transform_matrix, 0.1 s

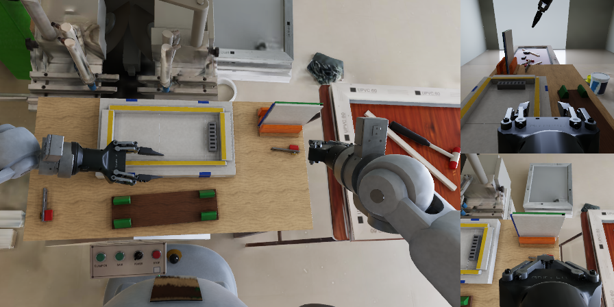R 376 -282 375, 51 3 -86, 5 -100 -1, 0. L 336 46 265, 4 -94 -33, -100 -4 0, 51. Camera 142 9 1068, 27 -15 -95, 0 -99 16
right matrix: 0.861 0.047 0.506 0.376 0.037 -0.999 0.029 -0.282 0.507 -0.007 -0.862 0.375; gripper: 0.000
left matrix: 0.011 -0.999 0.036 0.336 -0.328 -0.038 -0.944 0.046 0.945 -0.001 -0.328 0.265; gripper: 0.051

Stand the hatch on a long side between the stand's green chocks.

right matrix: 0.861 0.047 0.506 0.376 0.038 -0.999 0.028 -0.282 0.507 -0.005 -0.862 0.375
left matrix: 0.013 -0.999 0.036 0.337 -0.329 -0.038 -0.943 0.040 0.944 0.000 -0.330 0.260; gripper: 0.052
